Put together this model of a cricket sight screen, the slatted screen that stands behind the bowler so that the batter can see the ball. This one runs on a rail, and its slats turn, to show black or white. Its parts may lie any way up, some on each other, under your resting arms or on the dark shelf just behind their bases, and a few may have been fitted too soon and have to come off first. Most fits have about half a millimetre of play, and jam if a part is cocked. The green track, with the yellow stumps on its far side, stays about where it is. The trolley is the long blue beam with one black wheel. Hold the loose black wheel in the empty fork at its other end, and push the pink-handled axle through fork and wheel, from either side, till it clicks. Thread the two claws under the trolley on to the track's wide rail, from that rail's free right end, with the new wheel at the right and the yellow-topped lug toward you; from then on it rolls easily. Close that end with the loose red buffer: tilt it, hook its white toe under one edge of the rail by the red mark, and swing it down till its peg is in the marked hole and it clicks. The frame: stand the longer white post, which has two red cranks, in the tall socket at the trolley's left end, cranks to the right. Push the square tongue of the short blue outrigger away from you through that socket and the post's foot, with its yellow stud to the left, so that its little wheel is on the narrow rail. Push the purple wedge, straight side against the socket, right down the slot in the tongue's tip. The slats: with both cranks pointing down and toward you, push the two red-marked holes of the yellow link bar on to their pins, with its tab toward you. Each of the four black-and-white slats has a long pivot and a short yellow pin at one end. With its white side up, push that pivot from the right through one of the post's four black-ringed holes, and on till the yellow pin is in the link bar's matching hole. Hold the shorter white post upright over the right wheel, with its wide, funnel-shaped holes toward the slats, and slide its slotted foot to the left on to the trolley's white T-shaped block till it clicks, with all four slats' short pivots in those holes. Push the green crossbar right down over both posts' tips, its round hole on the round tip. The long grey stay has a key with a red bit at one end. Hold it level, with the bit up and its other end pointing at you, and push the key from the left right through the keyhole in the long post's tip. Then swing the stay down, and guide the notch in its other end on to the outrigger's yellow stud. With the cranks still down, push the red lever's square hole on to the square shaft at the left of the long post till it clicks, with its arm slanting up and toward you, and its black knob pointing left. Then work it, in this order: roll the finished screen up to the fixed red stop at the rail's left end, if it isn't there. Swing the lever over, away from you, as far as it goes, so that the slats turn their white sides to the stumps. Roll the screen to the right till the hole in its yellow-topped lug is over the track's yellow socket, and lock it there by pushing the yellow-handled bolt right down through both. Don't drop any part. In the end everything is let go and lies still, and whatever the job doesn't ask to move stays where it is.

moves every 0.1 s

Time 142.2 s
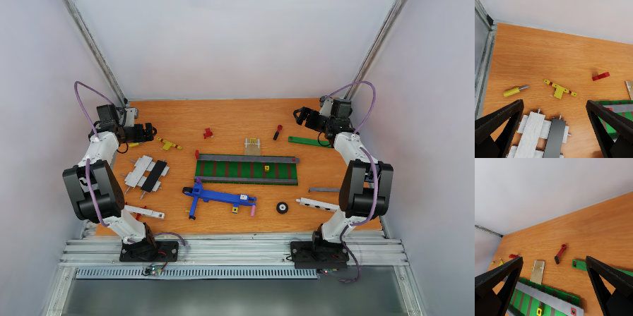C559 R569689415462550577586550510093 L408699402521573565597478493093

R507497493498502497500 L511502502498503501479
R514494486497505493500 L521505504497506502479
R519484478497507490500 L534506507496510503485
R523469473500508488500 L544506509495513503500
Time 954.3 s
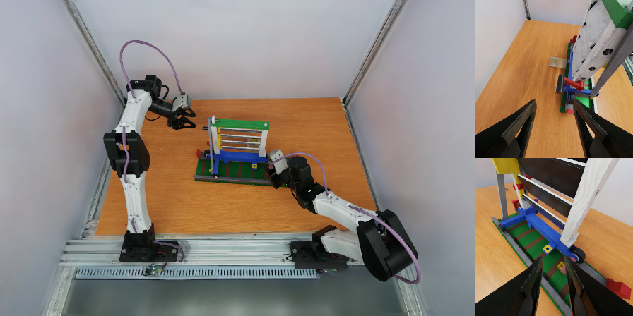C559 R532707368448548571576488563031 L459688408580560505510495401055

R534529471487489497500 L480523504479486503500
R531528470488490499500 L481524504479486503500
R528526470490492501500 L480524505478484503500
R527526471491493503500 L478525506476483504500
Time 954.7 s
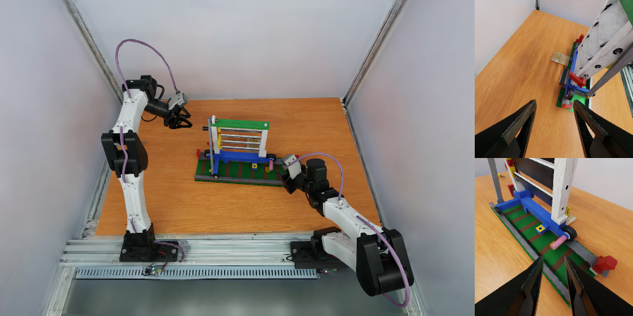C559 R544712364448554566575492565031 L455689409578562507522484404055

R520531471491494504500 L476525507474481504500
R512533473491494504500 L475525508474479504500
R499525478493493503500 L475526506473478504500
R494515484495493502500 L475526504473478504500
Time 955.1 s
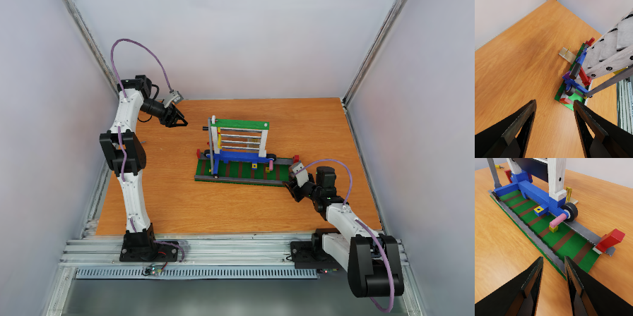C559 R551721358446557562575499566031 L448692411574567510542467415055

R494506491498495502500 L476526504473477503500
R496505493498496502500 L476526505474477503500
R496505493498496502500 L475526504474477503500
R497505493498497501500 L475527505475477503500
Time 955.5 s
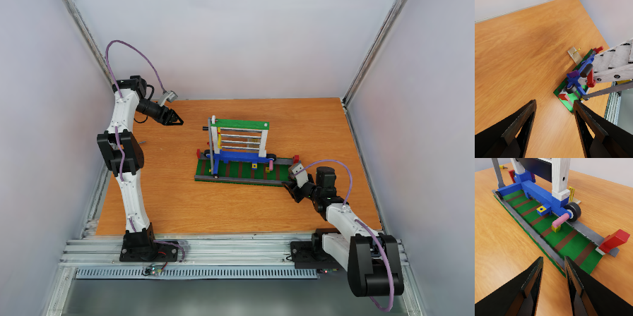C559 R550721358445557561574500567031 L442694412570570512559453434055

R497505494498497501500 L475527505475477503500
R498504495 L475527504475476503500
R499503497 L475526503476476503500
R500503498 L475526503476476503500
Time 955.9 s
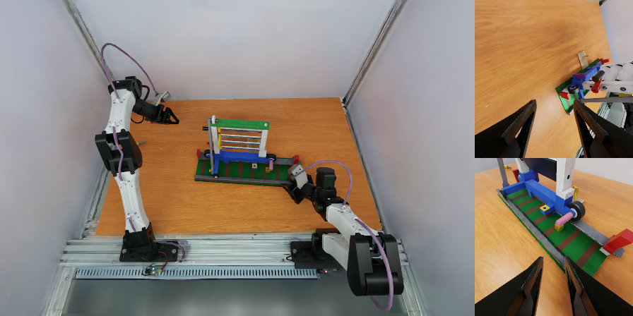C559 R549721357443557559572501569031 L436697413565574514572445457055

R500502498 L475526503477475502500
R500502499 L475527503477475502500
L475527502477475502500
L475528503477475502500
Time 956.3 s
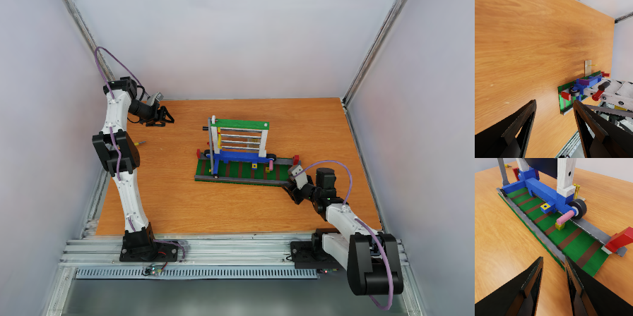C559 R549722356443558558572502569031 L430699414561578515579441485055

L475529503478475502500
L474528503478475502500
L474526501479474502500
L473526501479474502500
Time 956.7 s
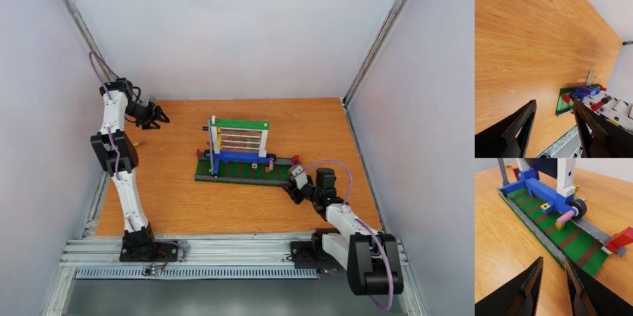C559 R549722356443558558572502569031 L424702414556581516580442513055

L474526500479474502500
L474527501480474502500
L474527501480474502500
L474527501481473502500
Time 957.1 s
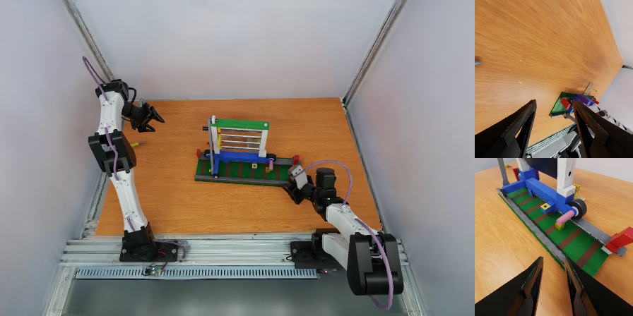C559 R549722356443558558572502569031 L418704414551584517575447540055

L473526501481473502500
L473526500482473502500
L473527500482473502500
L473527501483473502500
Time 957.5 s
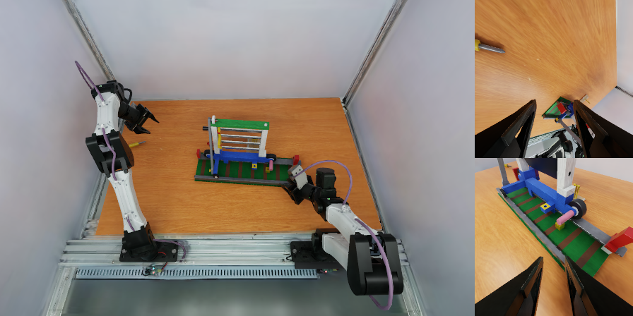C559 R549722356443558558572502569031 L412706414546587517562455564055

L473528500483472502500
L473529500483472502500
L472528500483472502500
L473530499483472502500
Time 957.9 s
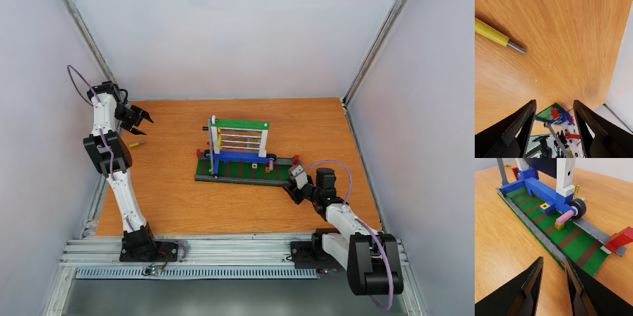C559 R550722356443558559572501569031 L406708414541589518547462580055

L478528499486479501500
L480525498487481501500
L481523499489482501500
L481523499489483502500
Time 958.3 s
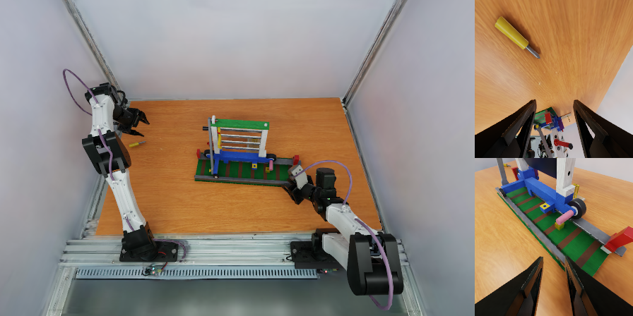C559 R550722356443558559572501569031 L402710414537591517528471591055

L484521499491487502500
L484522499491488501500
L485522499492488501500
L483522499491487501500
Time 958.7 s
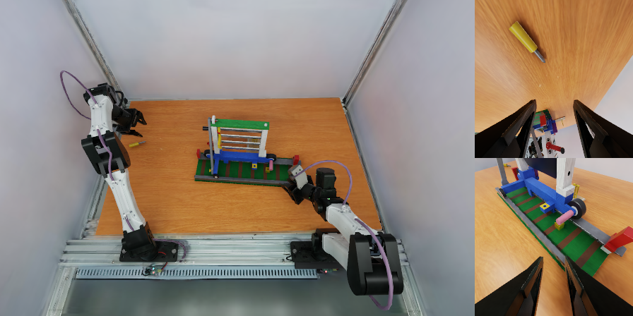C559 R550722356443558559572501569031 L399711414535592517518475595055

L483522497491486501500
L485522497491489501500
L488521497493492501500
L491521498494495501500
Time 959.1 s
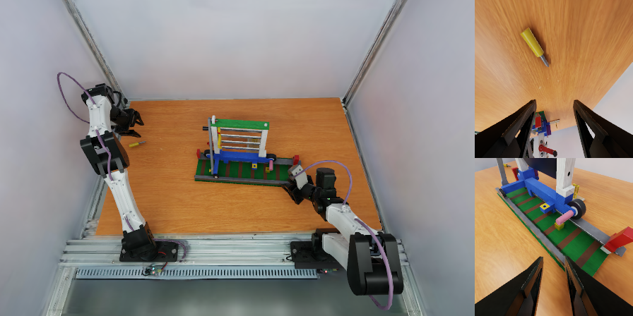C559 R550722356443558559572501569031 L397712414533593517509479597055

L492520498494497501500
L493520497494498501500
L493520497495499501500
L495518496495499500500
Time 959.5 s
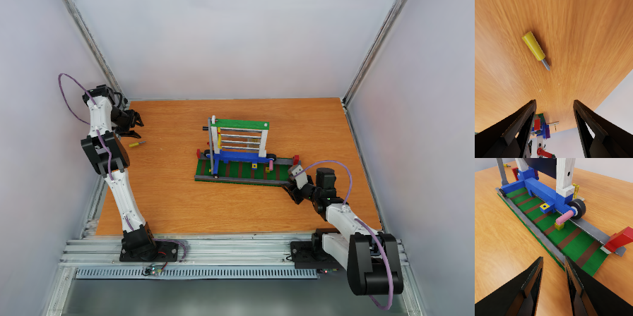C559 R550722356443558559572501569031 L396715414532593515508481598055

L496512497497499500500
L498506498
L500502499
L501501499
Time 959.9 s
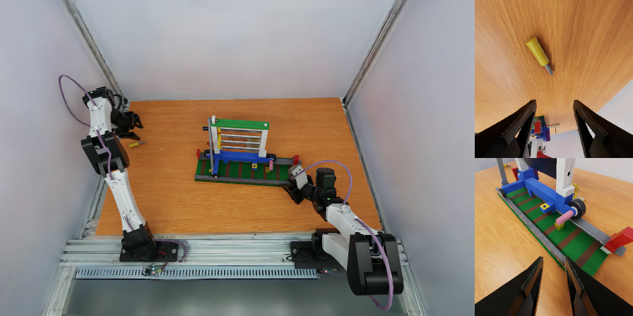C559 R550722356443558559572501569031 L395716413532594514507483598055

L501501499
L501501499
hold
hold
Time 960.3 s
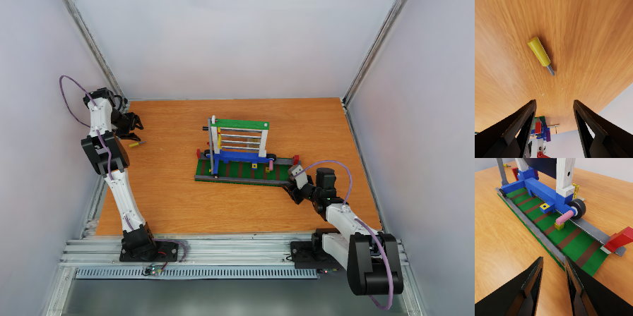C559 R550722356443558559572501569031 L395717413532594513507484598055

L501498501
L501497501
L501497501
L501496501
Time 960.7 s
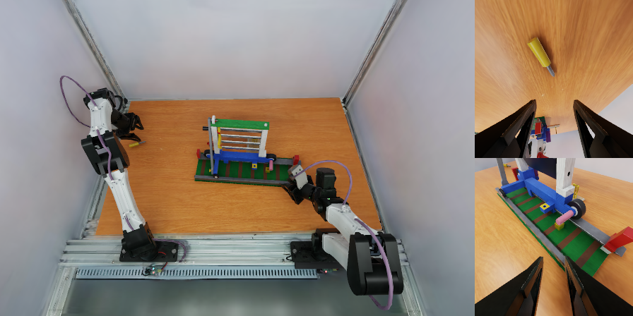C559 R550722356443558559572501569031 L395718413532594513507484598055

L495498500498493501500
L488500499495485501500
L483502498493479502500
L478504497491474502500
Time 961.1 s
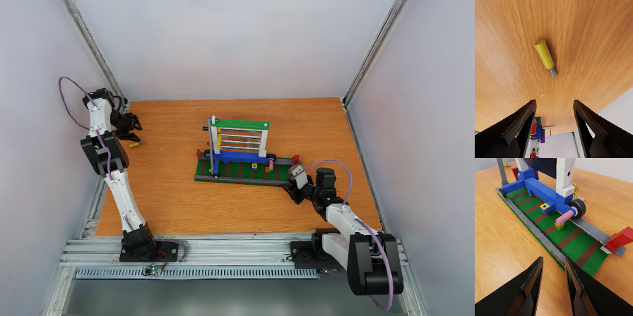C559 R550722356443558559572501569031 L393718412530594513495488599055

L481503498493480502500
L482504499494481502500
L485506499494483502500
L487508497493483502500
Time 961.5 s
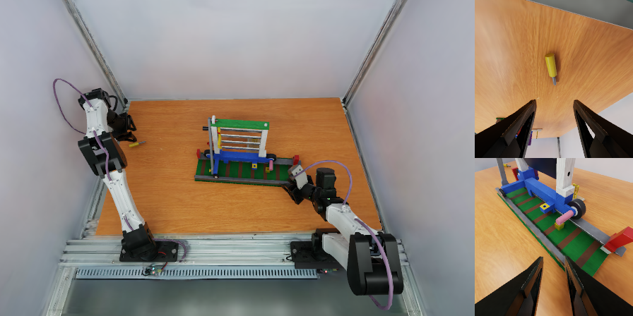C559 R550722356443558559572501569031 L388718412527595513478493597055

L486509498494484502500
L486509498494485502500
L486510498495486501500
L487510498495488501500
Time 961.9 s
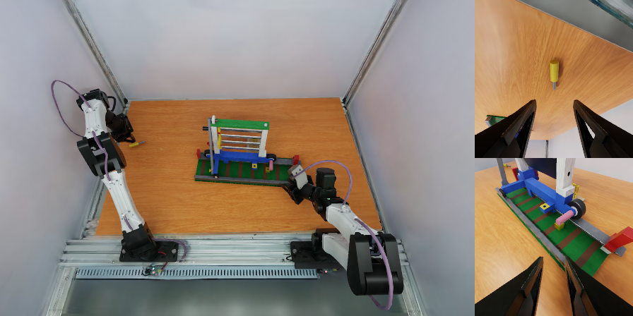C559 R550722356443558559572501569031 L386719411525596513465496594055

L488509499496489501500
L491508499497493501500
L494506500498495501500
L495505501499497501500
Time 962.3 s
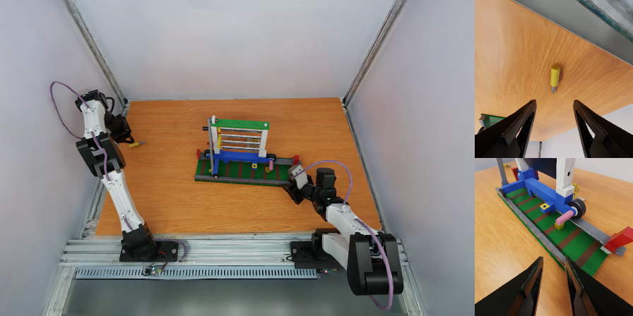C559 R550722356443558559572501569031 L384719411524596512459498591055

L496505501
L496505500
L497505500
L497505499
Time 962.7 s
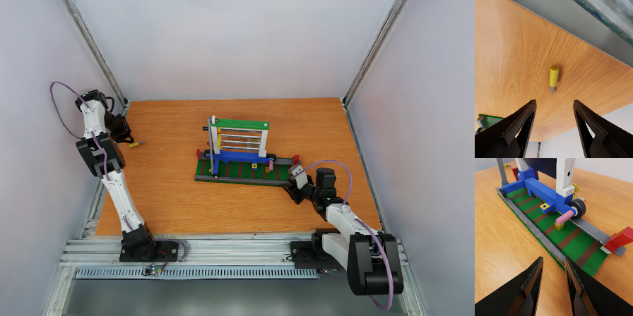C559 R550722356443558559572501569031 L384720411523596513458498591055

L498505499
L498504500
L499503499
hold
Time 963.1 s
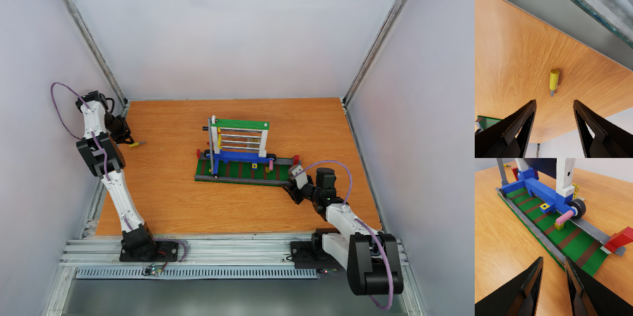C559 R550722356443558559572501569031 L383721411523597512458499591055

hold
L501498500
L501498500
L501498500
L501498500
L501498500
L501498500
L501498500
L500504500500504500482
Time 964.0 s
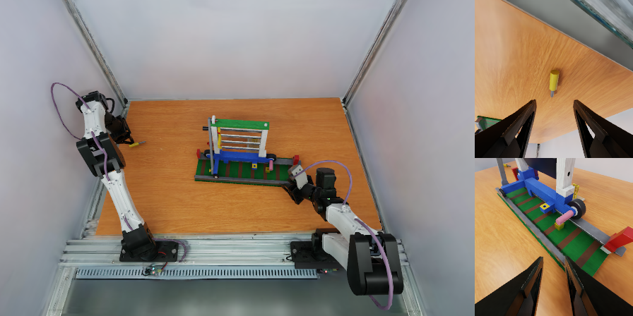C559 R550722356443558559572501569031 L383721411523597512458499591052

L500511499499508500482
L499518499499510500487
L498524500499510500500
L498520500499508500500
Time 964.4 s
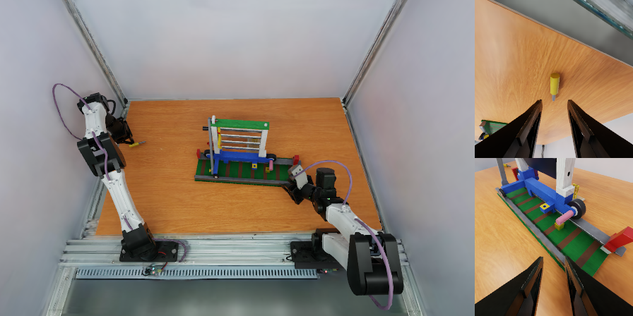C559 R550722356443558559572501569031 L383725411523597510463499593038

L498518501499506500500
L498518500499504500500
L498516500499503500500
L498517500
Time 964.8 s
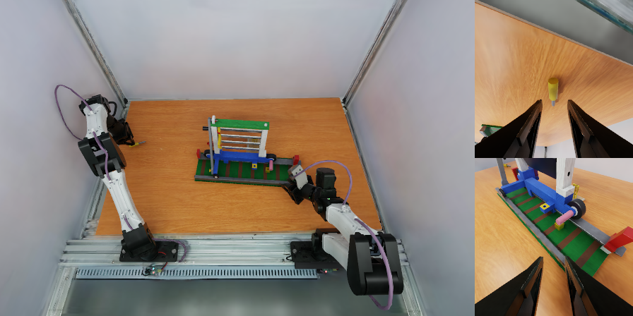C559 R550722356443558559572501569031 L383727411524597509466499594037

L499517499
L499518498
L500517497
L500516497
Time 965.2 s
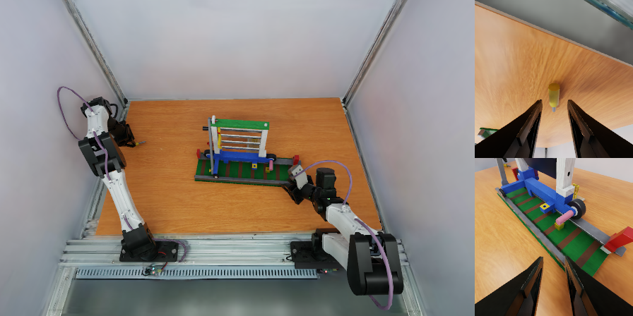C559 R550722356443558559572501569031 L383731411524597508466500594037

L500514497499502500500
L499508499
L498502502
L498501501
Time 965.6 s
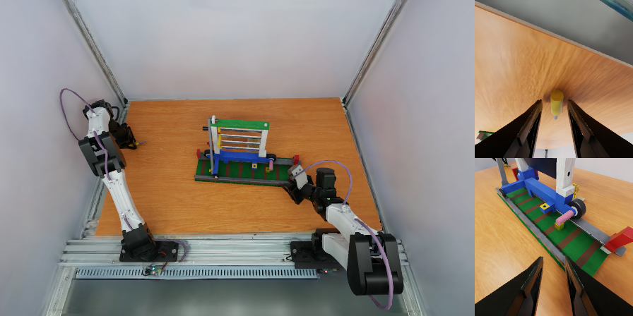C559 R550722356443558559572501569031 L383733410524597508466501594037

hold
hold
hold
hold
